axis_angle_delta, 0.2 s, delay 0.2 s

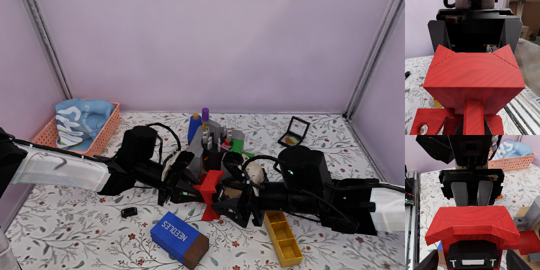R 185 -23 204, 32 87 -38, 94 -35 -1, 67. L 201 18 181, -34 -93 -15, -94 34 0, 14. Camera -171 12 679, 76 2 -65, 2 -100 0

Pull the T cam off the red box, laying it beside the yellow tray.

right position: 0.0 0.1 0.1; rotation: 0.85 -0.52 -0.09 0.3; gripper: 6.8
left position: 0.0 0.0 0.0; rotation: -0.67 -0.75 0.00 0.2; gripper: 0.0
